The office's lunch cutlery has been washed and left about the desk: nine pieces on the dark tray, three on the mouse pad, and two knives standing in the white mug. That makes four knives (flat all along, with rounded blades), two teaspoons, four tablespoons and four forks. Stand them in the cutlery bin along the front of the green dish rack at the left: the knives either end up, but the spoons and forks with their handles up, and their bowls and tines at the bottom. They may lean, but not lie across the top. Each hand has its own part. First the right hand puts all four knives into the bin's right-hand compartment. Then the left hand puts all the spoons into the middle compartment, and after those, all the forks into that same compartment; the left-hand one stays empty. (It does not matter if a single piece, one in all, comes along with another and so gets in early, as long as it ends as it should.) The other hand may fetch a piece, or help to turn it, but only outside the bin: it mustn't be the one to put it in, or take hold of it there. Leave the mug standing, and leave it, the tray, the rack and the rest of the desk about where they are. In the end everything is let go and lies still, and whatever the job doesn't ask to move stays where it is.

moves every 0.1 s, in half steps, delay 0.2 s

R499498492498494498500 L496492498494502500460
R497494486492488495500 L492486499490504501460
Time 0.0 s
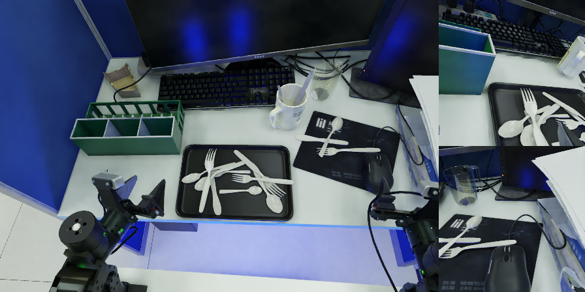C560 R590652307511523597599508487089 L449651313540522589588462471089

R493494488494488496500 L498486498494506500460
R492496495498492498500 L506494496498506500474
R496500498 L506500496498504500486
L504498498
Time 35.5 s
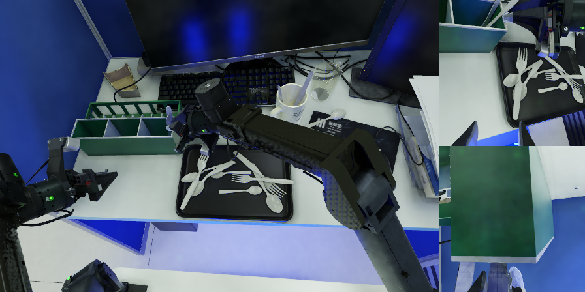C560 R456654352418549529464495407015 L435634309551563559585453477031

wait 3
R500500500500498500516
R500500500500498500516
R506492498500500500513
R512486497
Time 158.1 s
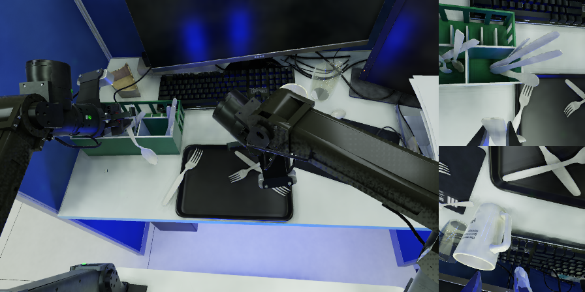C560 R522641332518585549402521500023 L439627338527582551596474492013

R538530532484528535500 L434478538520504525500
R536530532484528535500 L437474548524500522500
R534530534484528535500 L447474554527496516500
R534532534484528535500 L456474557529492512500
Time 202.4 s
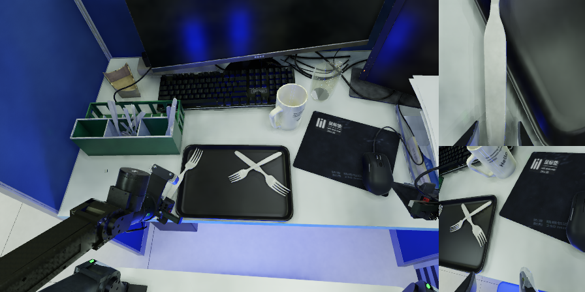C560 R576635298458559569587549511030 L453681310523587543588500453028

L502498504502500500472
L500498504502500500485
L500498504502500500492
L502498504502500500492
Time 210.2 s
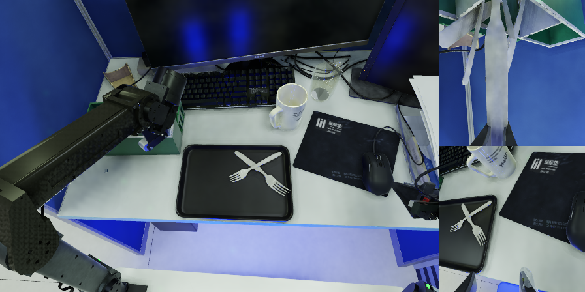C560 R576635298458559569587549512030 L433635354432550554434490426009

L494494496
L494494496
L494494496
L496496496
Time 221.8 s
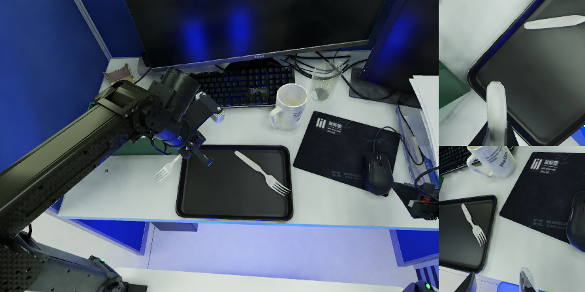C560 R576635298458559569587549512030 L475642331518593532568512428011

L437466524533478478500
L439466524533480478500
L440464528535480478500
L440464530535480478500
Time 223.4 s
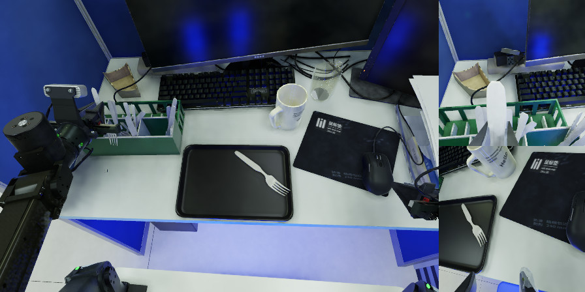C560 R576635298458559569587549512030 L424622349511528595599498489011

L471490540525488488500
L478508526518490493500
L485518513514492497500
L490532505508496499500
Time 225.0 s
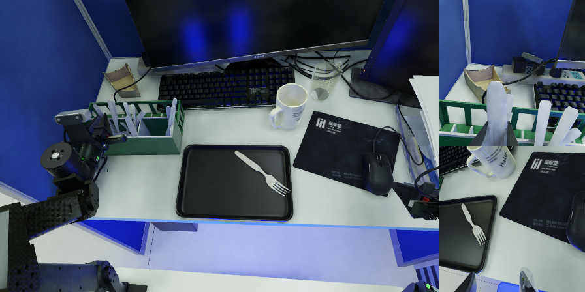C560 R576635298458559569587549512030 L416642354502511599599488499011

L498510500
L498510500
L498504502
hold
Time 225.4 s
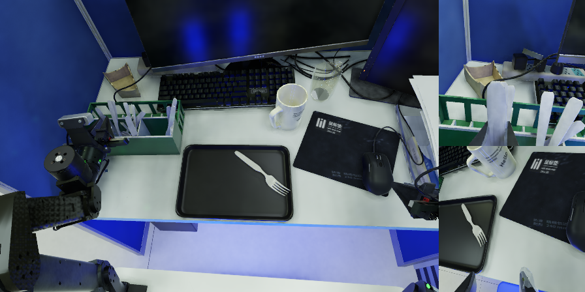C560 R576635298458559569587549512030 L416645354502511599599488499011

L498494500
L498496500
hold
hold
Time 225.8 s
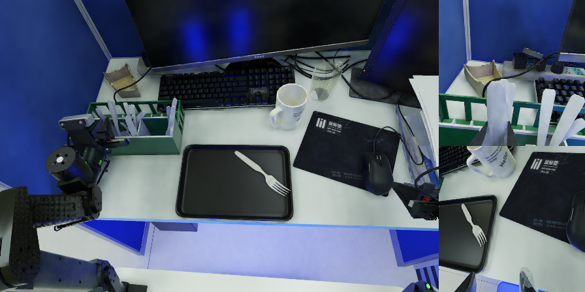C560 R576635298458559569587549512030 L416646354502510599599488499011

hold
hold
hold
hold
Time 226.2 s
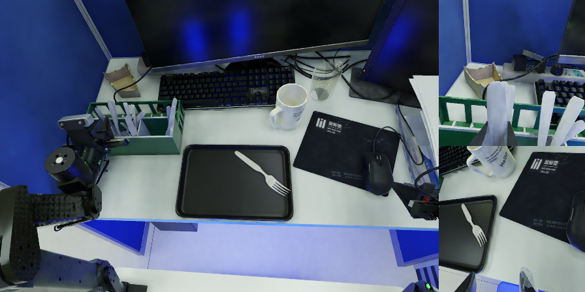C560 R576635298458559569587549512030 L416645354503509600599489498011

L500500500500502500519
L500500502500500500519
L500496494498500500513
L499492486
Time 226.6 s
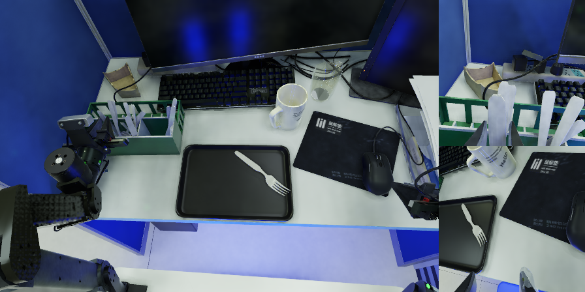C560 R576635298458559569587549512030 L416645354503509600599489498022

L500484468
L499480456
L505472452494500496500
L511472451488498495500
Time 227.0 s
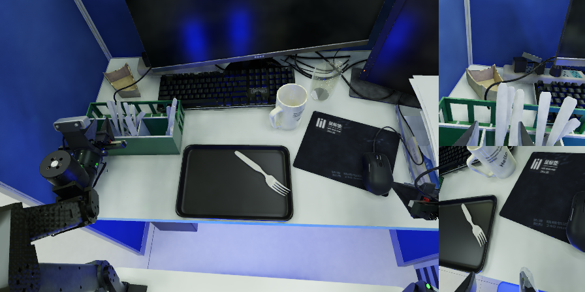C560 R576635298458559569587549512030 L415642350502508600599490498029

L529486452475496490500
L543504455463492486500
L554516464457488485500
L558526468455486483500
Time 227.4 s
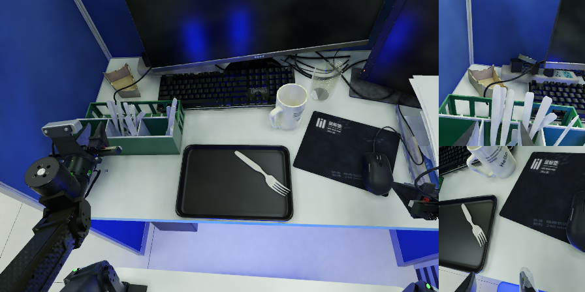C560 R576635298458559569587549512030 L419634341502513599599488500029

L558530472455484485500
L558530474457482485500
L559528478459482487500
L559530480459482487500
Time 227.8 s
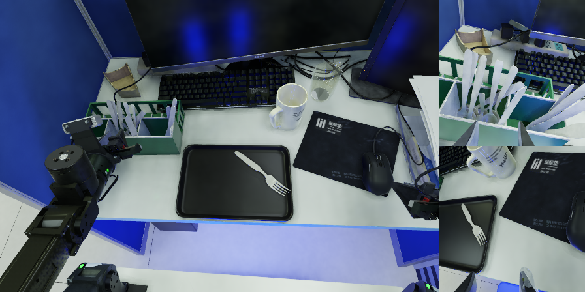C560 R576635298458559569587549512030 L432636337499537593598480509029

L557528484459482487500
L557530486461482487500
L557530486461482489500
L559530486461482489500
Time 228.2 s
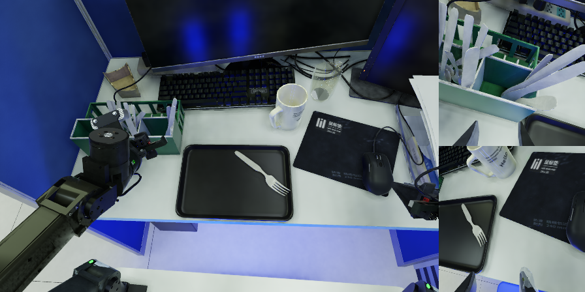C560 R576635298458559569587549512030 L446641335498559581595476521029

L559530488461484489500
L557530488461484491500
L559530488461484489500
L561530490461486489500
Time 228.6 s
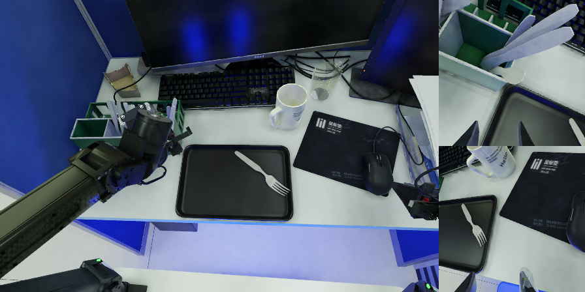C560 R576635298458559569587549512030 L459646334497577564591475534029

L559532490461486489500
L559532490461486491500
L560532492461486491500
L560532492461488491500
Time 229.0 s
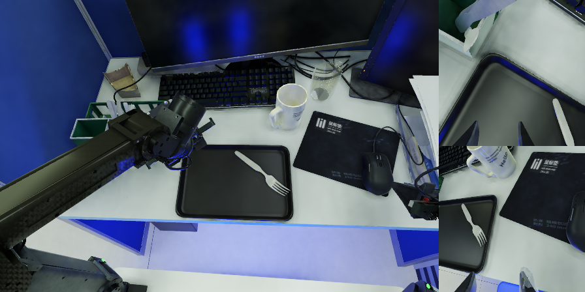C560 R576635298458559569587549512030 L472651335500589545586477546029

L558532494459488489500
L558532494459488489500
L556534496459488491500
L554534496459488491500
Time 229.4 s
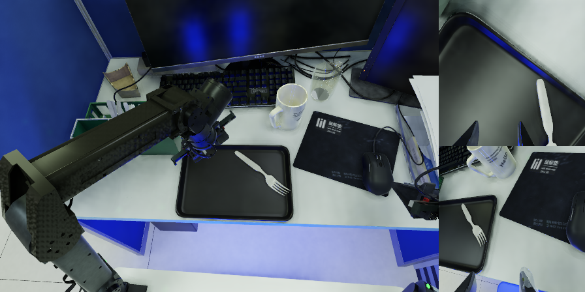C560 R576635298458559569587549512030 L485657336506597524581481556029

L528520492472492496500
L522516493474492498500
L524516498474492498500
L528522498474492496500
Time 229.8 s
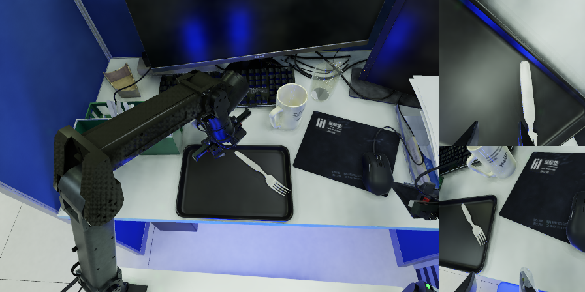C560 R576635298458559569587549512030 L495663337512599505577487563029

L511514489480494499500
L507506491484496499500
L508506495484496499500
L510510495484496501500
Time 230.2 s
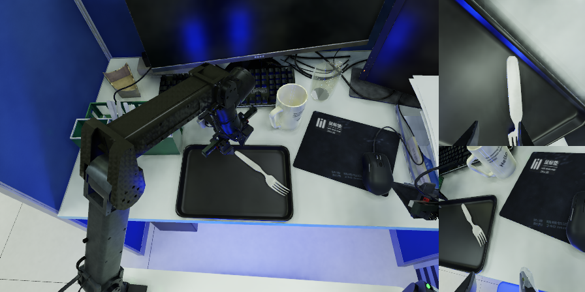C560 R576635298458559569587549512030 L500667339516599495574492567029

L505510492484496501500
L503506492486496501500
L503506492486496501500
L504506494486496501500
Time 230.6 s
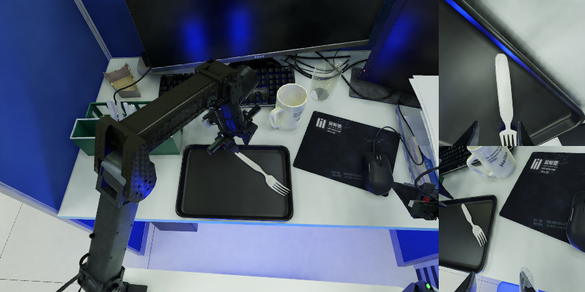C560 R576635298458559569587549512030 L503669341518598489573494568029

L501504492486496501500
L497500488488496503500
L493498488492498505500
L491496489494498504500
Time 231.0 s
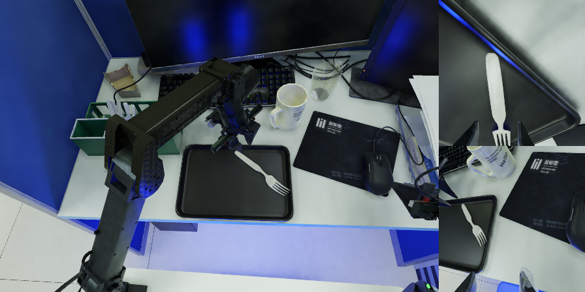C560 R576635298458559569587549512030 L505670342520597485572496570029

L491498489494498504500
L491498489494498504500
L491498489494498504500
L493498492
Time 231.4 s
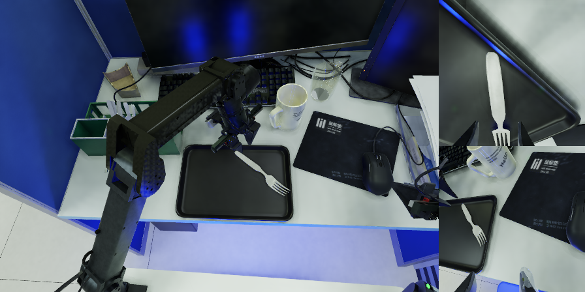C560 R576635298458559569587549512030 L505670341520597484571497570029

L496498496
hold
hold
hold
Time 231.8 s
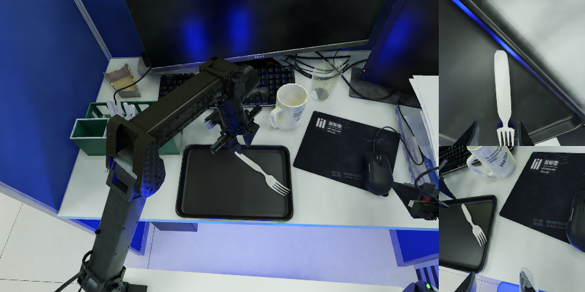C560 R576635298458559569587549512030 L505670340518597482571500570029

hold
L502512498
L504522498
L506538498
L510546497
L512548495
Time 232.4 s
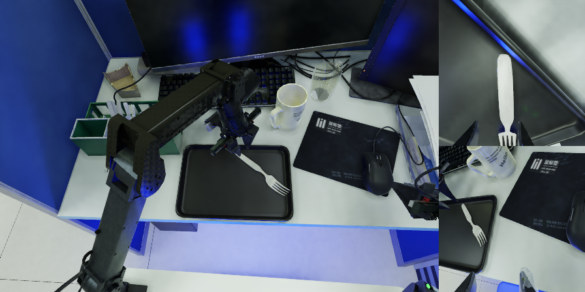C560 R576635298458559569587549512030 L504673340518597481571501571029

L512542497
L508534499
L506530500
L504518500
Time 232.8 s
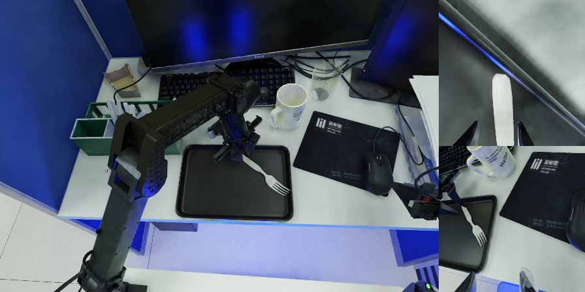C560 R576635298458559569587549512030 L505681339518597481571501571029

L504508502
L504508502502502498471
L504508500502502498471
L502508500502500500484
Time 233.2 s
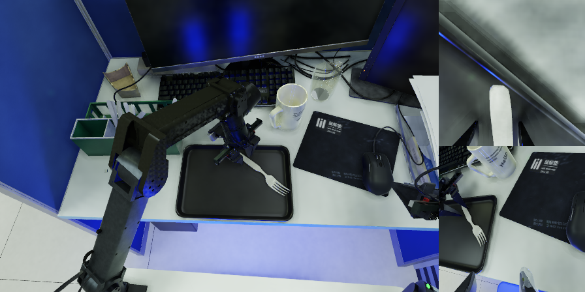C560 R576635298458559569587549512030 L505683339518597481571500571023

L504508502502500500487
L502508502502502500487
L502506502502502500487
L502494502
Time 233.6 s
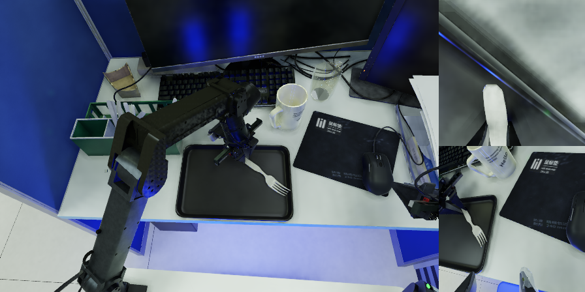C560 R576635298458559569587549512030 L506683339519597482571500571014

L502482502
L502464500
L500448498
L498434496
L496426496
L496444496
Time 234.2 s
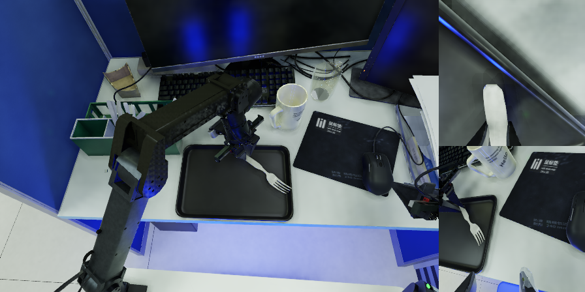C560 R576635298458559569587549512030 L506678339518597482571500570014

L496468494
L496484494
L498486496
L498486496
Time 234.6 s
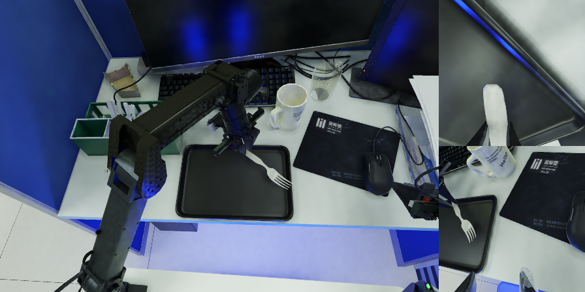C560 R576635298458559569587549512030 L506672339518597482571500570014

L498486496
L500486498
L500492498
L500496498
hold
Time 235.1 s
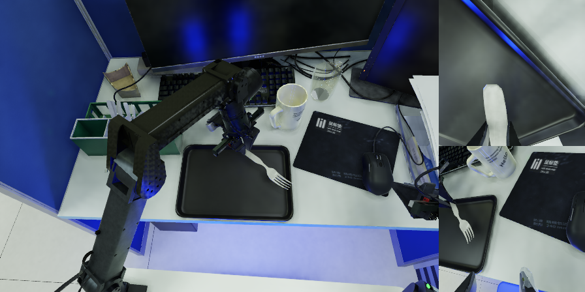C560 R576635298458559569587549512030 L506670339518597482571500570014

hold
hold
L492492499504504500504
L486482497508510499500
L472462498518520497500
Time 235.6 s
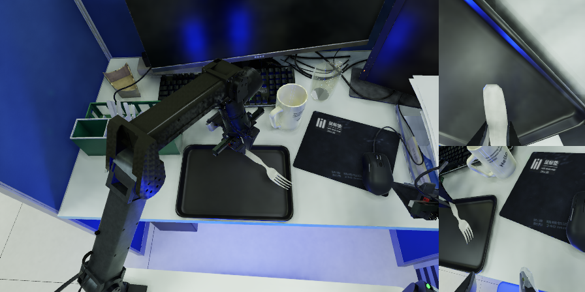C560 R576635298458559569587549512030 L506670338518597482571500570014

L462452499524528496500
L454446499528532494500
L450450499528532494500
L446454498528532494500
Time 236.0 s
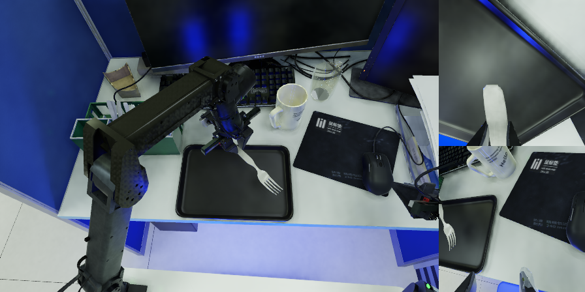C560 R576635298458559569587549512030 L500662336518598489580492560014

L446454498530534496500
L446456496530534494500
L446458498530534494500
L444460498530532494500
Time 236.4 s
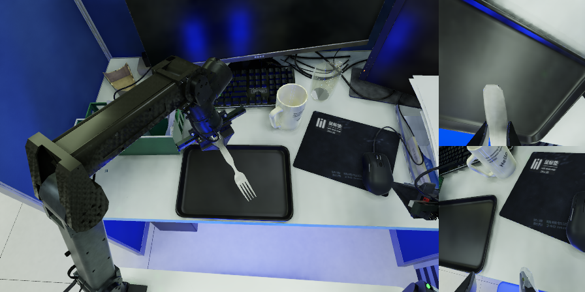C560 R576635298458559569587549512030 L490652334521598501589481541014

L444460500532532494500
L442460502532532494500
L444460504532532494500
L444462504532532494500
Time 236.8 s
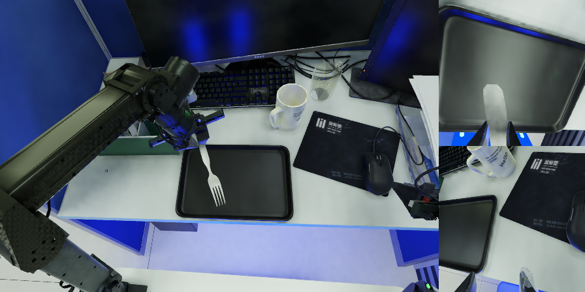C560 R576635298458559569587549512030 L479644332526596514594472518014

L444460506534530494500
L445458510536528496500
L445458514536528498500
L445458516536524500500
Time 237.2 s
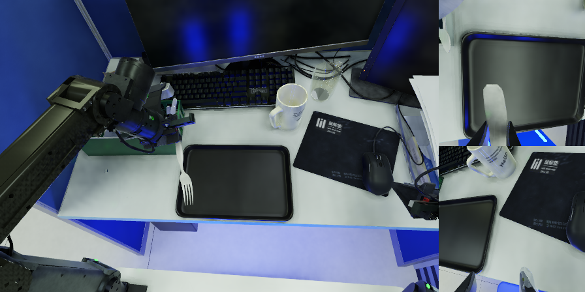C560 R576635298458559569587549512030 L466636331532591527594467496014

L445458518536522504500
L445458522538520505500
L443458524539518507500
L442458528539514509500
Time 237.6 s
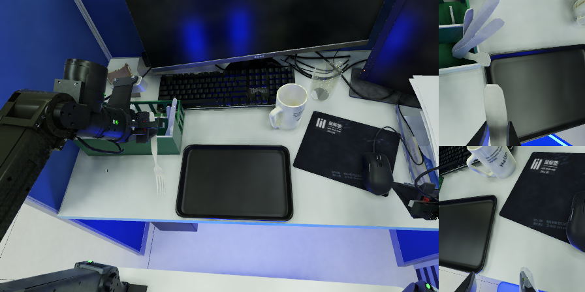C560 R576635298458559569587549512030 L455628332536584541593471478014

L442458532539510511500
L440462538541506513500
L441464542541504513500
L441466548541500513500
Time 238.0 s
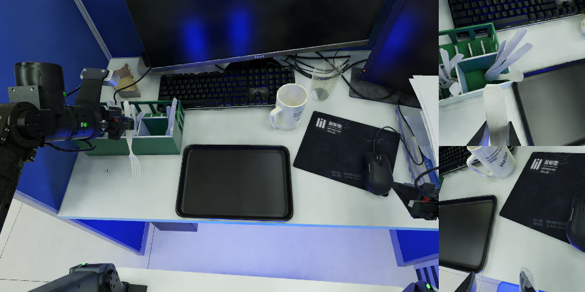C560 R576635298458559569587549512030 L443621335533575557593483468014

L443466554541496513500
L448470562543494509500
L452472567542492505500
L464476567542490499500
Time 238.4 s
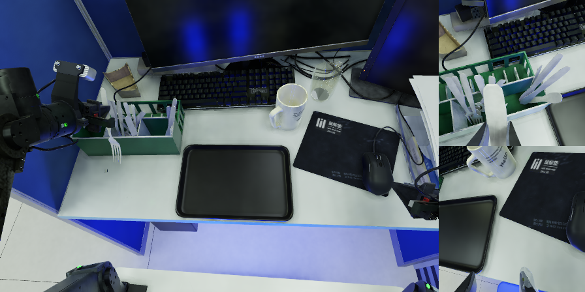C560 R576635298458559569587549512030 L431617342525563573595498469014

L472478564540490493500
L484486557535492488500
L491490553535492486500
L496504536525496488500
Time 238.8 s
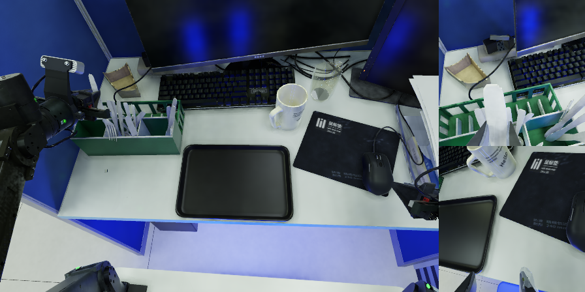C560 R576635298458559569587549512030 L425616351520546586597503476014

L497514522518498493500
L499528510512500497500
L500540504508500497500
L500548502508502499500
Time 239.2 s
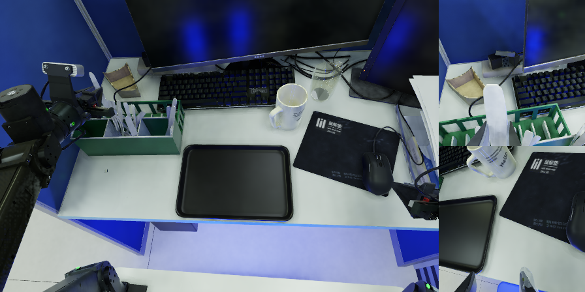C560 R576635298458559569587549512030 L424620356519536592598500480014

L500544504508502499500
L500526506508502501500
L498516506508502501500
L498516506508502501500
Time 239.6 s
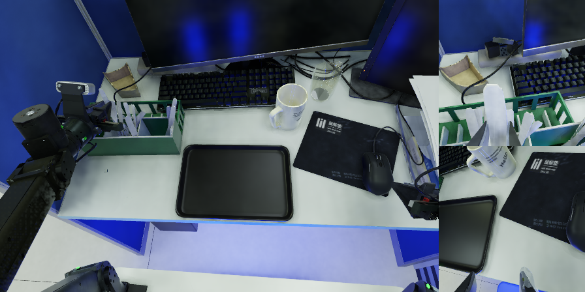C560 R576635298458559569587549512030 L424631354519536591598498480014

L498520504506502500500
L498510504506500502500
L498506506506500502500
L498506506506500502500
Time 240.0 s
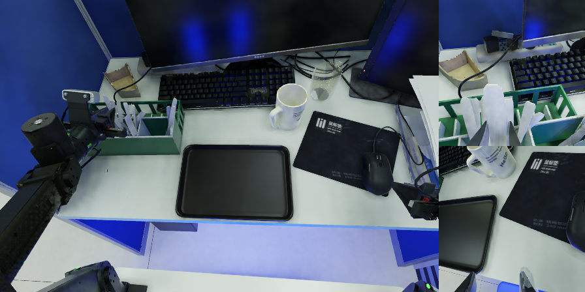C560 R576635298458559569587549512030 L424636354520535592598498480014

L496508506
L496508506506500502500
L496506506506500502500
L496504506
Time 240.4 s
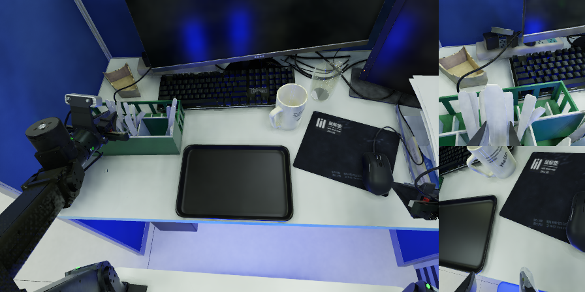C560 R576635298458559569587549512030 L425639353520535592598499480014

L498498506506500502500
L498496506
L498492506
L497492508
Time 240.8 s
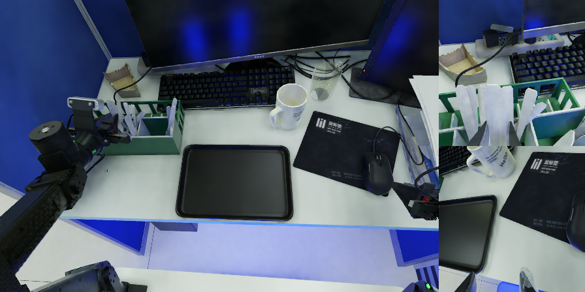C560 R576635298458559569587549512030 L425641353520534592598499480014

L497492508
L496492506
L498492506
L498496504
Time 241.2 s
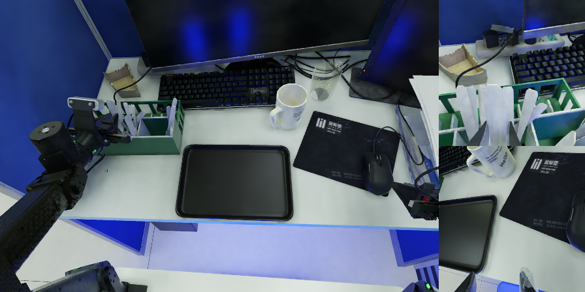C560 R576635298458559569587549512030 L424641354520534592598499480014

hold
hold
hold
hold
